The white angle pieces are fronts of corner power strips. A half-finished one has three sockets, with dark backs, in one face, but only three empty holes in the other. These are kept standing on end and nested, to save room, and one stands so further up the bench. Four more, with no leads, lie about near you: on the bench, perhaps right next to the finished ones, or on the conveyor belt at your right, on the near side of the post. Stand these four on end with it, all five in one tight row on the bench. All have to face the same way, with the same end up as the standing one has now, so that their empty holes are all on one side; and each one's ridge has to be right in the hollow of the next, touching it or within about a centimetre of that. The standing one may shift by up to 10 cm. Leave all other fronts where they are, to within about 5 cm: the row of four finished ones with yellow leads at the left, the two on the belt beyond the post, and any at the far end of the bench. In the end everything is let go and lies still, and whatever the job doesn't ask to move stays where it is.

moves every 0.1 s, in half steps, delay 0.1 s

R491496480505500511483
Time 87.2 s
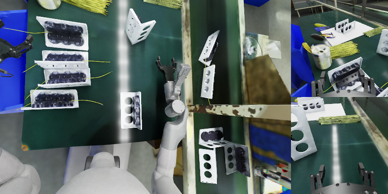C573 R575657307500531595600500500071e565648163 L438619303539526588591503459071e427648183

R482494462508500523483
R473494431511498537488
R467488412513498546500
R471486397508496553500e474480398
R472478394505492557500e485472400
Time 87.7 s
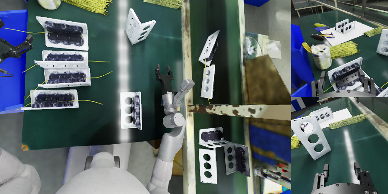C573 R568654293490520597595530503054e558647150 L438619303539526588591503459071e427648183

R477472401499488553500
R476470408494488553500
R476460419488484549500
R475462426482478545500e522476456
R479460440481472532500e553482475
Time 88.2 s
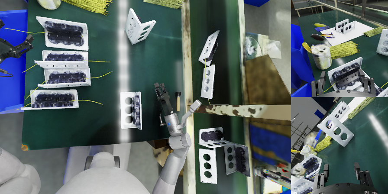C573 R560645270469515594568573511054e555641132 L438619303539526588591503459071e427648183

R478470444476466521500
R480472458477466512500
R482476468481466506500e582496528
R479484481480466500500e597490533
R478506485475466493500
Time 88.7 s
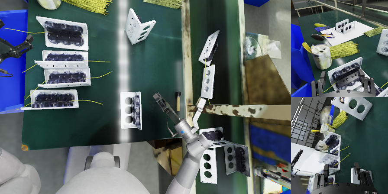C573 R553637258441523578550585513054e568639133 L438619303539526588591503459071e427648183

R470510496476468491500
R462522499472468486500e639438551
R463530496470470487500e642420552
R473540492472472486500
R481534495479480492500
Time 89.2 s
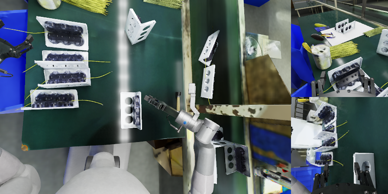C573 R544642255424545547554584506054e599628145 L438619303539526588591503459071e427648183

R488524498485488496500e559444540
R496514500492494497500e539456520
R502508499
hold
hold
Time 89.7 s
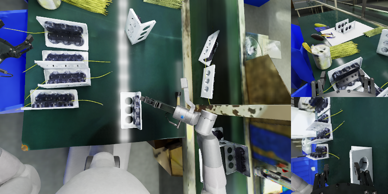C573 R542646255422551537556583503054e610619153 L438619303539526588591503459071e427648183

hold
R499516498494494502500
R494530496491488504500
R489538496487484506500e514490542
R488542497485482506500e515488550
R495538498492488501500
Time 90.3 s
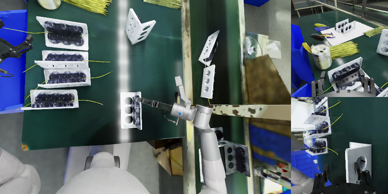C573 R540652253418551525553585502054e611619158 L438619303539526588591503459071e427648183

R490526502
R489516500e507490506
R493516499e518476506
R500512500499500498482
R497504499500500500482
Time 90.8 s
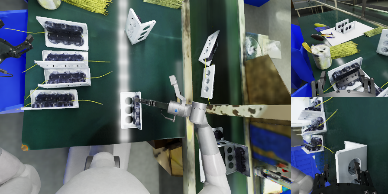C573 R538658253417551521553585502052e612617162 L438619303539526588591503459071e427648183

R500500500500500500460e517474508
R500500500500500500461e522466510
R502502499499500498472
R498498501500500500480
R498484501501502497480
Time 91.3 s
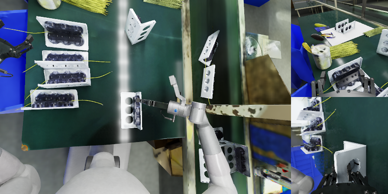C573 R539659253417551522553585501021e615612163 L438619303539526588591503459071e427648183

R497472499500504496480e530442504
R500460500501506493490e534428503
R504454498502506488490
R502460499502506490490
R502468499501504493490
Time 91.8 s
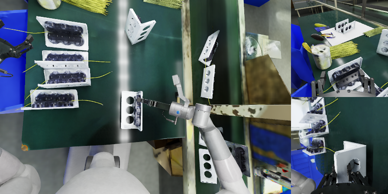C573 R538651253420555525557582499021e619603163 L438619303539526588591503459071e427648183

R503484501
R503492501
R503498501
hold
hold
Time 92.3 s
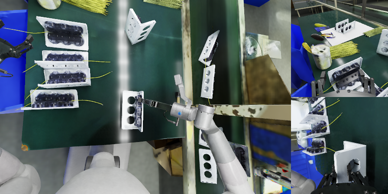C573 R538648253423558526560580499021e621600163 L438619303539526588591503459071e427648183

hold
hold
hold
hold
hold
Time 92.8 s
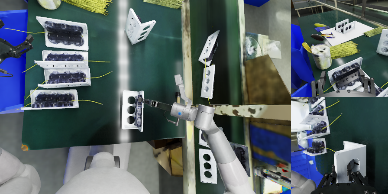C573 R538647253423558527559580499021e621600163 L438619303539526588591503459071e427648183

hold
R492492523510504498490
R485484546521508493490
R473468575534512488490
R468456592541514485490
R464442598546518485490
R465440596548522484490
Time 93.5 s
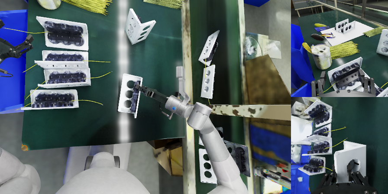C573 R534641270433555549568572512021e618607167 L438619303539526588591503459071e427648183

R464442585546522485490
R465448576544522486490
R470458563541524485490
R473468553537524484490
R473480540534522483490
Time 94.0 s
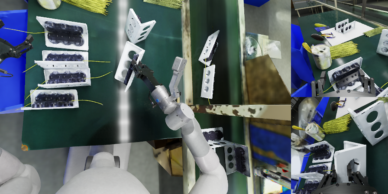C573 R529629291456538582583552520021e608621177 L438619303539526588591503459071e427648183

R477486534532522482490
R480496524527524482490
R482498519527524482490e445544519
R481502510527524482490e445542513
R483512507525524483490
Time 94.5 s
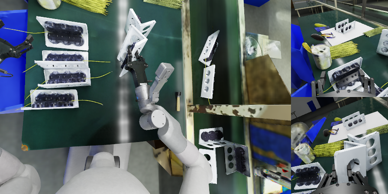C573 R525625299481517597594531513021e596631183 L438619303539526588591503459071e427648183

R480518500524524481490
R483522496526526480490
R480528489525526478490
R480532484525526476490
R480534483522524480490
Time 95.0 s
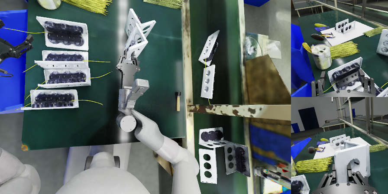C573 R522627298506492599599511495021e583639186 L438619303539526588591503459071e427648183

R481536482521520482490e433532485
R487530486514514487490e443528474
R495532489507512491490
R499514494505508496490
R499506498e488506492
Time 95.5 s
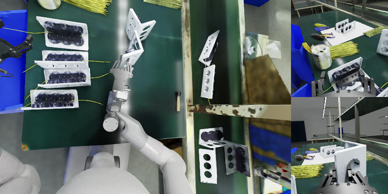C573 R519633295518476596598500482021e571644184 L438619303539526588591503459071e427648183

hold
hold
hold
hold
R500516496
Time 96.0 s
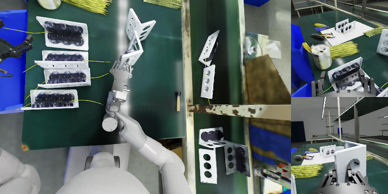C573 R519634295518476595598500481021e570645183 L438619303539526588591503459071e427648183

R502532495
R502534495
R501522497e480512469
R501514497500500500504e478512468
R504520498
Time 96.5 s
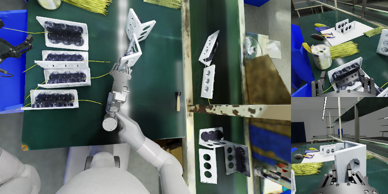C573 R519639294518475595598500481021e568646180 L438619303539526588591503459071e427648183

R502512499
hold
hold
hold
R500502500500500500518
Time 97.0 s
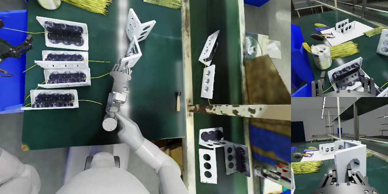C573 R519641294519476595598500481021e566646178 L438619303539526588591503459071e427648183

R500502500500500500518
R497498477500500500514
R491494454
R488494437e493508438
R487494434e488508427
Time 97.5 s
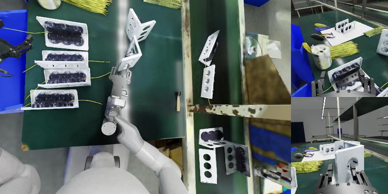C573 R518639288518475595598500481038e568647175 L438619303539526588591503459071e427648183

R501506447486494493510
R510510463479488481510
R530516494475480472507
R536522519469474468500
R551516533468472466500e596458500
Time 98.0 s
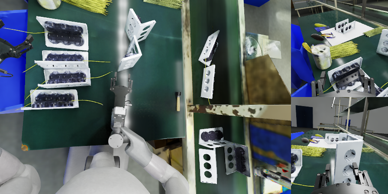C573 R519643280504490599598483494047e578644163 L438619303539526588591503459071e427648183

R553510538469472468500e593450510
R559510540470472470500
R559504540470468471500
R557498537471468473500
R556492535472470475500
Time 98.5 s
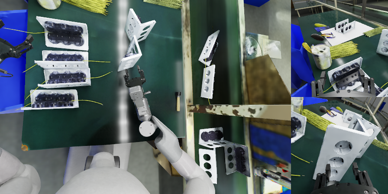C573 R531649289477524594587462531047e600630167 L438619303539526588591503459071e427648183

R549486529472472479500
R546482526472476481500
R540480522472476486500
R536476517474478489500
R530474515473480494500
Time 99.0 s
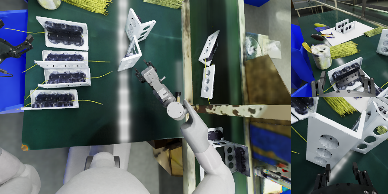C573 R540649293460554574568464563047e612615177 L438619303539526588591503459071e427648183

R522476510472478497500
R516480513476480504500
R511486515478482509500
R503494512484486509500
R501494513490490507500
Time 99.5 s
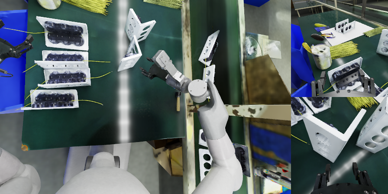C573 R543646294446567551555482582047e614607188 L438619303539526588591503459071e427648183

R499498507495496504500
R501498506
hold
hold
hold
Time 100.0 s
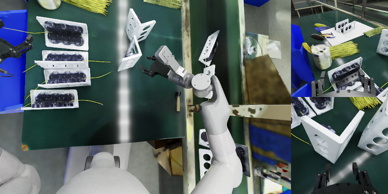C573 R543645296443567547553486584047e613607191 L438619303539526588591503459071e427648183

R485510504498492510500
R469520509494486518500
R462528514492484521500
R461526515492484523500
R469524513494490518500
R477520512497496508500
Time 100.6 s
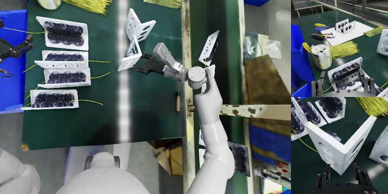C573 R536650298428559537544497590047e608610196 L438619303539526588591503459071e427648183

R481514510
R480512509
R490508507500498500492
R497504503500498500492
R501500502500500500460
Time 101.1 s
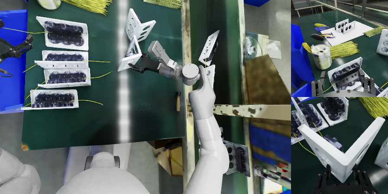C573 R531654300425557534542500591043e604613200 L438619303539526588591503459071e427648183

R498500501500500500460
R500500500500500500468
R500498500500500500468
R500476500503508501468
R501454502503516503490
R496438485498526512490
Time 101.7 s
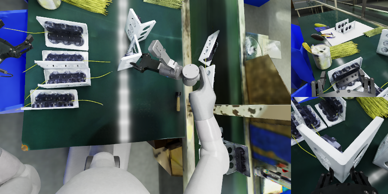C573 R531651300427557537545500589033e605613198 L438619303539526588591503459071e427648183

R491436469493534518490
R499442457484538520490
R508442457479538522490
R514452472479536518490
R515460485480532513490e476540480
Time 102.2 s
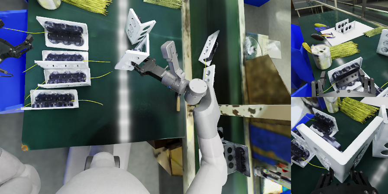C573 R532636293434552554571519568033e608618187 L438619303539526588591503459071e427648183

R508470499485528511490
R503476512490526507490
R500488520490524502490e470522522
R496488526494522501490e477512527
R496496532496522495490
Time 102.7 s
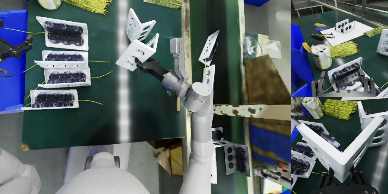C573 R534632295446557562584531544033e600626188 L438619303539526588591503459071e427648183

R488500533495522493490
R485506537496526491490e466506543
R485506541498528490490e476494545
R484518544499532483490
R476524545501534482490
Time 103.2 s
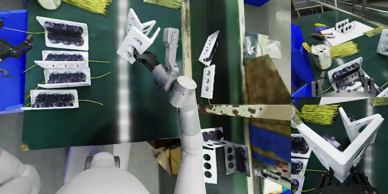C573 R534635305470564571595523520033e590629197 L438619303539526588591503459071e427648183

R465534539507540480490e429514541
R466542538510546478490e417518535
R466548528514540481490
R472550521514536483490
R487544514510526487490
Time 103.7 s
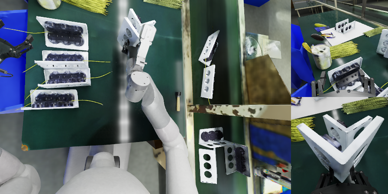C573 R529644315511558581598505483033e572633206 L438619303539526588591503459071e427648183

R487532510508516492490
R499514507505508496490e474510496
R496508502e484508494
hold
hold
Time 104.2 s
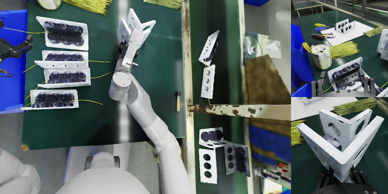C573 R527649317522553582596501473033e564635206 L438619303539526588591503459071e427648183

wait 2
R508508518
R514516538498502501490
R518514542
R513508536
R509504527
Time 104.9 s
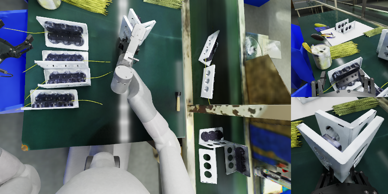C573 R529653323522554581596501473033e564634209 L438619303539526588591503459071e427648183

R508500518
R508498518
R510498519
R511498521
R513498520
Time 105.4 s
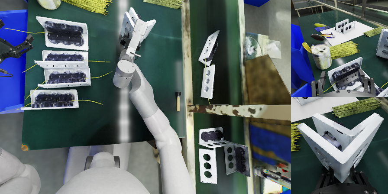C573 R531653328522554581596501473033e564632211 L438619303539526588591503459071e427648183

R512496517
R512496512
R508500508499500498506
R504506505
R503504503
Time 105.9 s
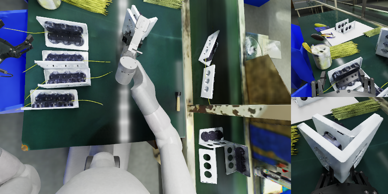C573 R533653331522554581596501473033e564630213 L438619303539526588591503459071e427648183

hold
hold
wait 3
R502504499500500500518
R502504499500500500518
R494486481500500500514
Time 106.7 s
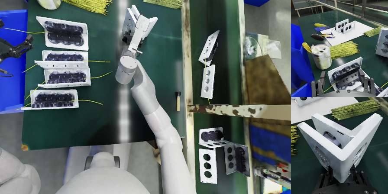C573 R533654331523554581596500473042e564630213 L438619303539526588591503459071e427648183

R488470462
R481460450
R483458444
R504464438501496506500
R526470433500492511500
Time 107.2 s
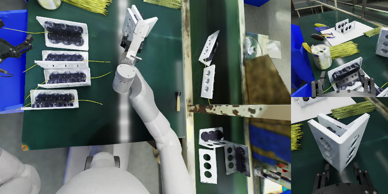C573 R531647322523554581596500472050e564633209 L438619303539526588591503459071e427648183

R569486423499486518500e565536409
R592496415497482523500e587530382
R613510408497484523500
R609510410500482520500
R605516409499482513500
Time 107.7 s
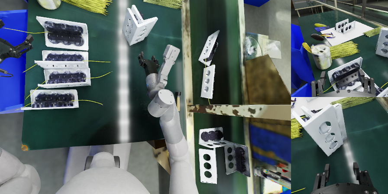C573 R548644301499558582598518488050e585637184 L438619303539526588591503459071e427648183

R598518408498482510500
R583520410499482507500e578430367
R574522414497484503500e558420377
R561524413496484500500
R553524416498482496500
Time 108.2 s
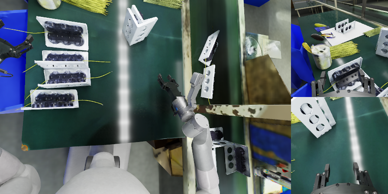C573 R569648279480557580596527505050e607621151 L438619303539526588591503459071e427648183

R544526414497480493500
R538530410494482492500
R536524402496482491500
R537522393496484491500
R545518381494488492500
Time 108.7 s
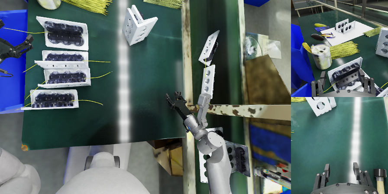C573 R580652258470559575595521522050e608604128 L438619303539526588591503459071e427648183

R550512374493490490500
R567506376493496488500
R575500381492498491500
R582496387490502491500e419480439
R589496388489506489500e418496450
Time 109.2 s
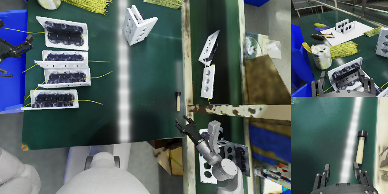C573 R594654227470566569595514528050e592591107 L438619303539526588591503459071e427648183

R589486392492510491500
R585486389491512489500
R584490386488512488500e434496472
R579490384486512488500e437512479
R580486392490514487500
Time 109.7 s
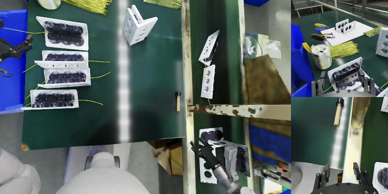C573 R615652199481575563598508521050e575588097 L438619303539526588591503459071e427648183

R580490387489514485500
R580498383486514487500e468496492
R579500384485514489500e479504496
R576496389487514490500
R575498385485514489500
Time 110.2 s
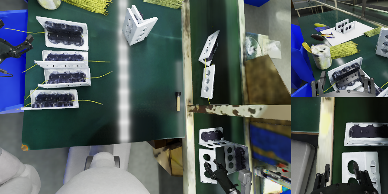C573 R635650170496583556600498509050e567587095 L438619303539526588591503459071e427648183

R566504389482512493500
R558508397483508496500
R542508425486504497500e517500504
R529508446487504499500e515506504
R516502480
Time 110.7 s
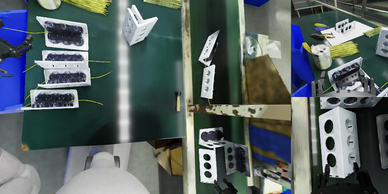C573 R649652146504590544600494502050e569584095 L438619303539526588591503459071e427648183

R505500496
R501498502
hold
R499518509500498504500
R498536516497496508500
R497546519495496509500
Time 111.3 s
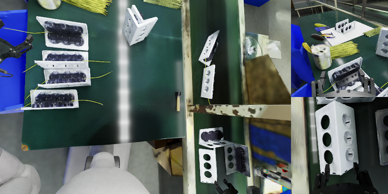C573 R651653144504591542600495501050e571585096 L438619303539526588591503459071e427648183

R499544518494496507500
R500534515
R499526513
R499520509
R499520509
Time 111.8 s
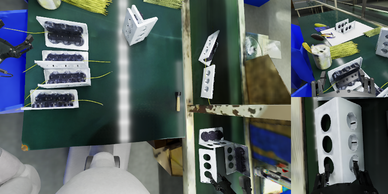C573 R650663148498592538600500504050e576587097 L438619303539526588591503459071e427648183

R501512506500500500490
R500504504500500500490
R501502502500500500460
R501502502500500500460
R501500502500500500468
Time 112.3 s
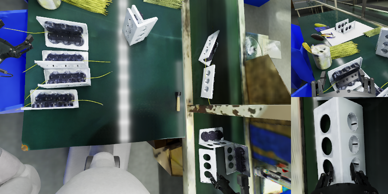C573 R650665149498592538600500504033e576588098 L438619303539526588591503459071e427648183

R501500502500500500468
R497476499502500495468
R497452497503500492490
R495430493503500488490
R493422494505498487490
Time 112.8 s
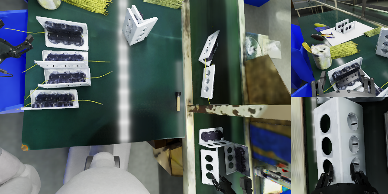C573 R650659148502592540600496504033e573587097 L438619303539526588591503459071e427648183

R491432493504498489490
R493444494502500490490
R495470498502500495490e481502497
R497488499e493508499
hold
